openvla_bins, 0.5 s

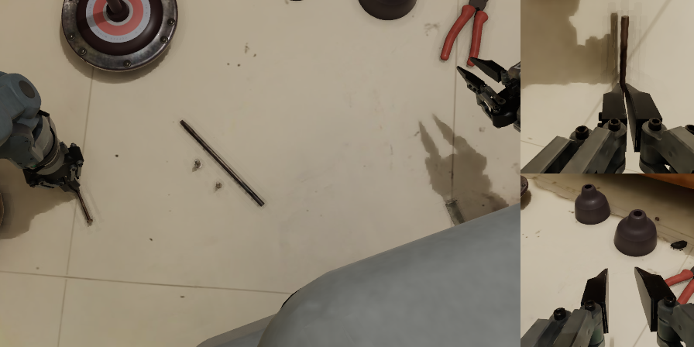R 307 -157 1039, -47 -57 68, 82 -57 10, 24. L -308 25 1180, 9 37 92, 91 -40 7, 4. Camera 1191, 0 -17 -99

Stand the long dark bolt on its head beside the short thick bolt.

128 128 128 128 128 128 61 151 113 95 187 112 160 0
